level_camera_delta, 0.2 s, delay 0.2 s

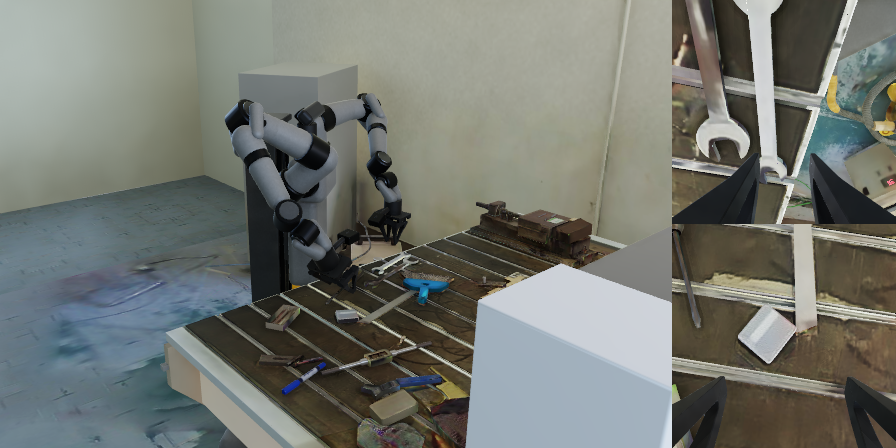R 13 697 1461, 35 85 40, 74 1 -67, 74. L 179 748 1904, -1 100 -1, -78 0 62, 31. Base. Camera 822, 0 34 94, 100 0 0

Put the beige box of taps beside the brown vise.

R457511501501493500501 L502482551500501501501 B500500500
